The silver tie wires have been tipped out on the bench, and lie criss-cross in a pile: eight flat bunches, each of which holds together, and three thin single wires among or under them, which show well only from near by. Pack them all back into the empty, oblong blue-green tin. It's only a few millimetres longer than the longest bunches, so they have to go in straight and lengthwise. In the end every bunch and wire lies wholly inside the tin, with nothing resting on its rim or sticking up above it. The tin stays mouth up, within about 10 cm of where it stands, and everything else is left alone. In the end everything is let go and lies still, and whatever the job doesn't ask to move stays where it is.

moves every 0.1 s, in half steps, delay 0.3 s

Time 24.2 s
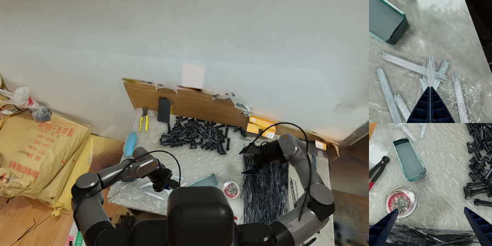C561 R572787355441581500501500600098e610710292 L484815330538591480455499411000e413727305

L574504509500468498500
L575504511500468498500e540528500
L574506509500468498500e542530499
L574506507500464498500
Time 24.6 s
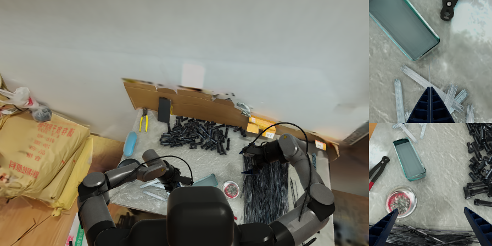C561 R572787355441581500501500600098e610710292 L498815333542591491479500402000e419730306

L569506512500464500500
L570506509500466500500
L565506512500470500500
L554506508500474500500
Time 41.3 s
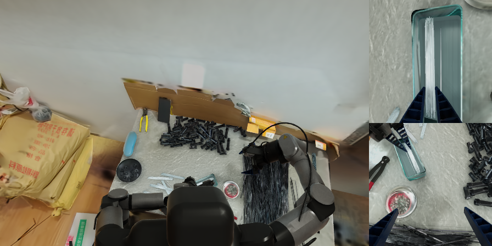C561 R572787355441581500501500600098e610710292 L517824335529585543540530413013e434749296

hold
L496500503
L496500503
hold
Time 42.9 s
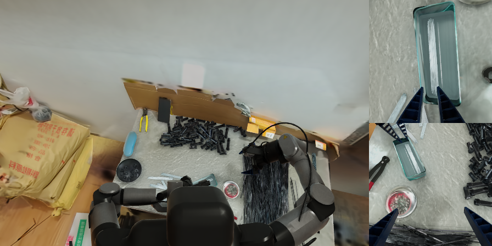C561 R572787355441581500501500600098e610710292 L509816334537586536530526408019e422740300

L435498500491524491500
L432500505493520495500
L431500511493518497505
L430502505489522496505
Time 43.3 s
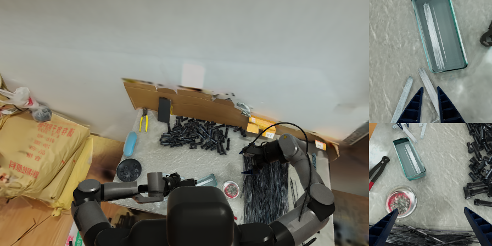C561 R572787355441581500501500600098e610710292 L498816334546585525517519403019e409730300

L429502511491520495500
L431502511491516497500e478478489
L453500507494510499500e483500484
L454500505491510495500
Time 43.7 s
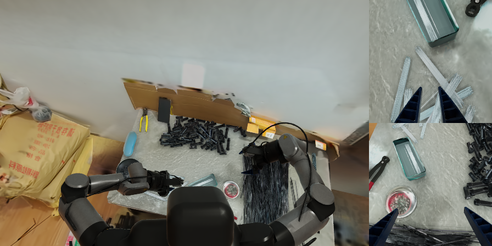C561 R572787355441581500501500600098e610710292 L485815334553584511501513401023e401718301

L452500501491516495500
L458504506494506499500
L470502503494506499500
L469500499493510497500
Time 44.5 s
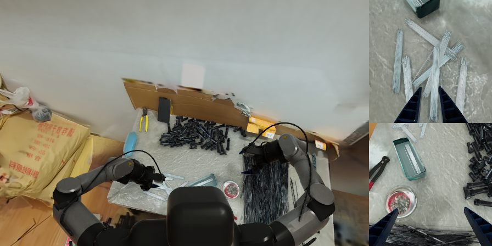C561 R572787355441581500501500600098e610710292 L466815336557582493482504402023e397718298

L490502500
L491502497498502500500
L490502498498504500500
L488502500498504498500
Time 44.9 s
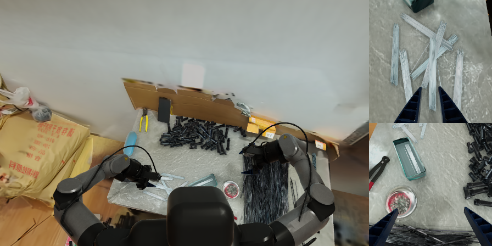C561 R572787355441581500501500600098e610710292 L463815336557582489479502402023e398719298

L492500501
hold
hold
L501502496
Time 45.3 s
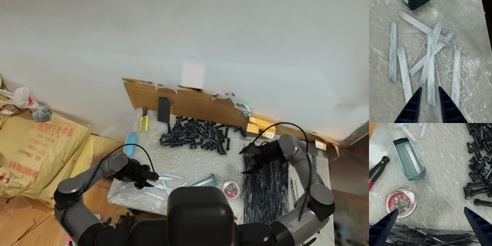C561 R572787355441581500501500600098e610710292 L460815336557581487476501403023e398720298

L501502496
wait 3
L498520500499504504500
L496540501499506508500
L496546503501502506500
L496540503
L496532501
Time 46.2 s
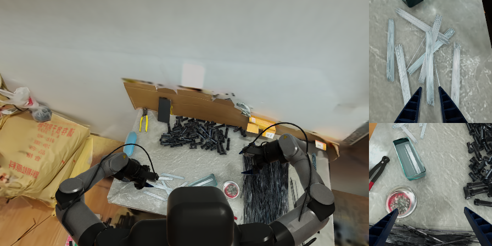C561 R572787355441581500501500600098e610710292 L460819336555582485474499403023e400722298

L498522500
L498510502500500500477
L498504500500500500477
L498500502500500500489
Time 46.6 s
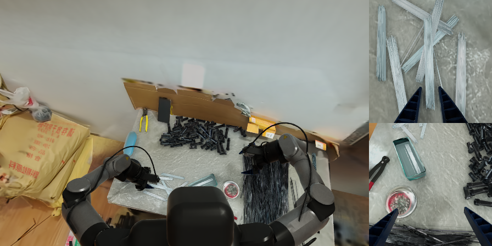C561 R572787355441581500501500600098e610710292 L460825336554583486474500403023e403725299

L498500502500500500489
L498500502500500500489
L498480502501500506490
L498460500504500510490
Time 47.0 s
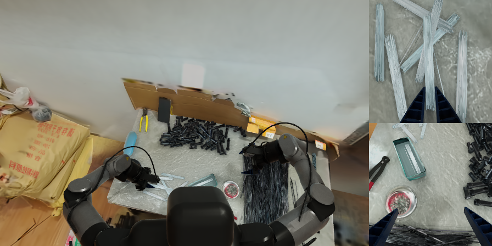C561 R572787355441581500501500600098e610710292 L459826336554583485474500403012e404726299

L503448504507500517490
L502452502508500525490
L517466503507498517490
L523482505503496506490e501492504
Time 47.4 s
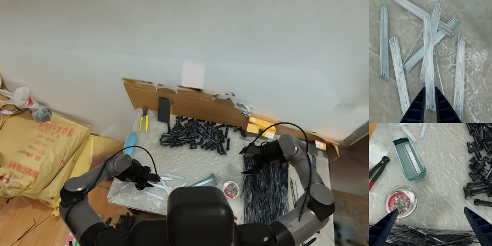C561 R572787355441581500501500600098e610710292 L459821337549586487476499403012e402721300

L518494501500494500490e502506498
L520494499500494498490
L516496500500496500490
L514496500500496500490
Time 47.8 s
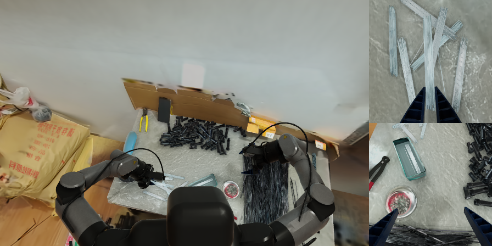C561 R572787355441581500501500600098e610710292 L461816338541591492480500402012e400714302

L514496502
L514496502500496500490
L512496502
L508496499
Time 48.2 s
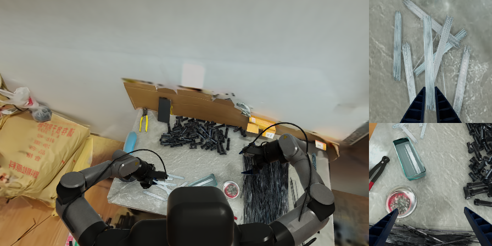C561 R572787355441581500501500600098e610710292 L464815338542591493484500401012e401715302

L506498497
L504498497
hold
hold
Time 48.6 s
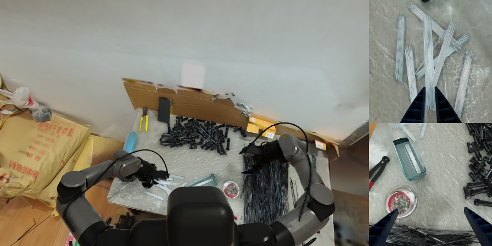C561 R572787355441581500501500600098e610710292 L465815338542591494487500401012e401714303

L531498493496492499490
L561500488490484498490
L553500490491490497490
L549500492493490497490
L558500493491482495490
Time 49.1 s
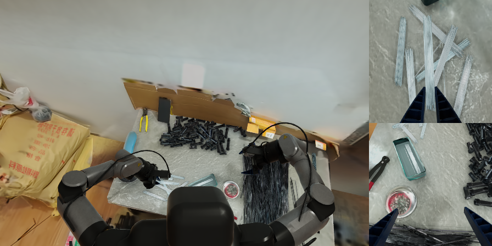C561 R572787355441581500501500600098e610710292 L469815338542590494492497400012e402715303

L565500490489484496490
L565500488489484496490
L567500492489482496490e530526508
L569502491491482495490e529530506
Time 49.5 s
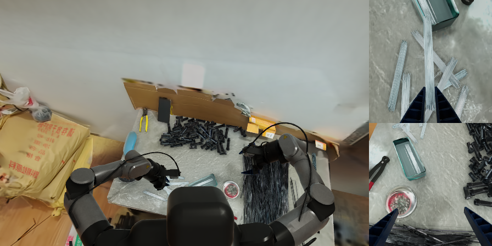C561 R572787355441581500501500600098e610710292 L481815335546589492502490401012e408717307

L571502491491480493490
L571502489489480492490
L566502492489482492490
L542502496493488495490
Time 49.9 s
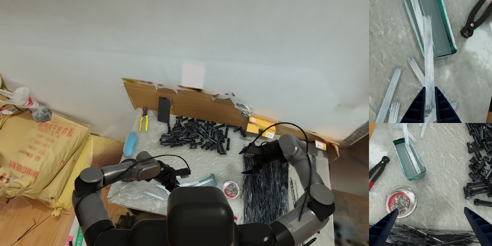C561 R572787355441581500501500600098e610710292 L496815333550586492515482403012e414721309

L532500497495490497490
L532502497495488497490
L532502495495490497490
L524504498498492498490
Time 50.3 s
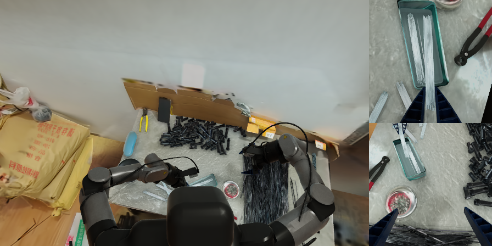C561 R572787355441581500501500600098e610710292 L507815331555583492524475406012e419725310

L518504501498494498490
L516502500
L512500502498496498490
L512500502498494498490e503512495
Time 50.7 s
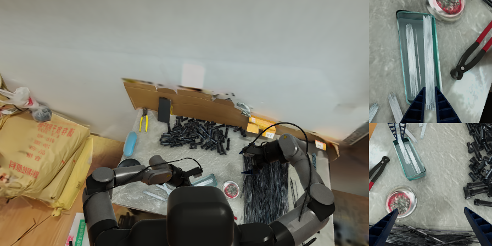C561 R572787355441581500501500600098e610710292 L513815330557582493530472409012e422726310

L510502502498494500490
L510502498498496498490
L510500500
L505502503
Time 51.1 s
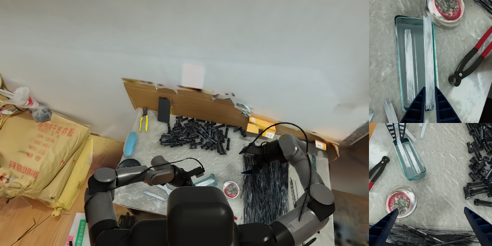C561 R572787355441581500501500600098e610710292 L516815330558581494532470410012e424727310

L503502504
L499502506
L499500504
hold
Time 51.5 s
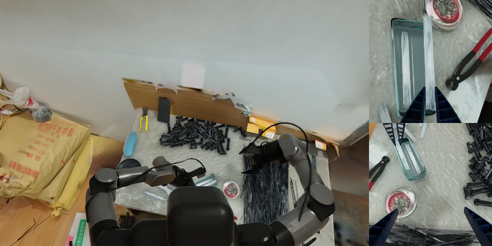C561 R572787355441581500501500600098e610710292 L518815329559581493533469411012e425728310

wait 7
L504514499500496500490
L506526499500492500490
L505520495
L497516492
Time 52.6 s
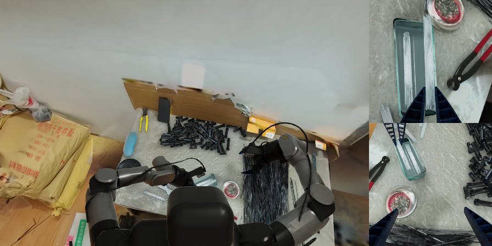C561 R572787355441581500501500600098e610710292 L518816330559581495534469411012e425729310

L493518495
L493516493
L497514494497502505490
L499512496497504509490
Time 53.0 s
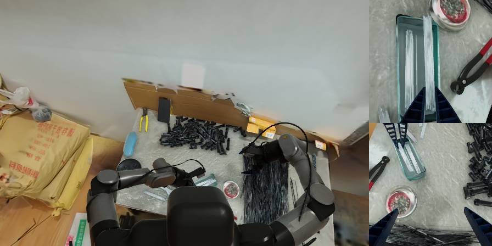C561 R572787355441581500501500600098e610710292 L518819330559581496536469412012e426730309

L500512500497504509490
L500512500497504509490
L500512500497504509490
L502510500497504509490
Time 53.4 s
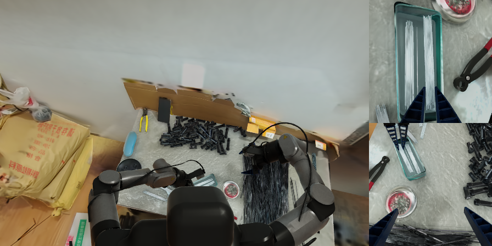C561 R572787355441581500501500600098e610710292 L517822329556583494536469412012e428731309

L502506500499502504514
L502502498500502502506
hold
hold
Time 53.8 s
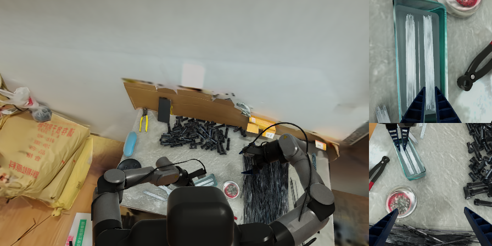C561 R572787355441581500501500600098e610710292 L517824329551585491537469412013e431731310

hold
hold
hold
hold
